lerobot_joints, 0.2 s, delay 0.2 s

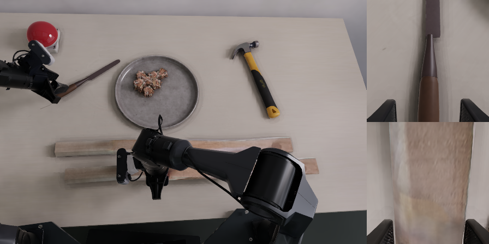R joints 54 113 -69 -3 57 -26, 177 -18 47, 0 -11 -99, 100 -2 0, 49. L joints 9 119 -71 -50 43 96, 441 259 67, 34 -46 -82, -78 -63 3, 44. Camera -8 1 854, 37 -11 -92, -6 -99 9
{"right_j1.pos": 54.2, "right_j2.pos": 112.7, "right_j3.pos": -69.5, "right_j4.pos": -3.3, "right_j5.pos": 57.5, "right_j6.pos": -26.4, "right_grip.pos": 50, "left_j1.pos": 8.5, "left_j2.pos": 119.4, "left_j3.pos": -71.4, "left_j4.pos": -50.1, "left_j5.pos": 43.3, "left_j6.pos": 96.1, "left_grip.pos": 45}

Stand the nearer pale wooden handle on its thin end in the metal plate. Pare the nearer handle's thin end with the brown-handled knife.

{"right_j1.pos": 54.1, "right_j2.pos": 112.8, "right_j3.pos": -69.2, "right_j4.pos": -2.8, "right_j5.pos": 57.5, "right_j6.pos": -26.5, "right_grip.pos": 8, "left_j1.pos": 8.5, "left_j2.pos": 119.4, "left_j3.pos": -71.4, "left_j4.pos": -50.1, "left_j5.pos": 43.3, "left_j6.pos": 96.1, "left_grip.pos": 46}
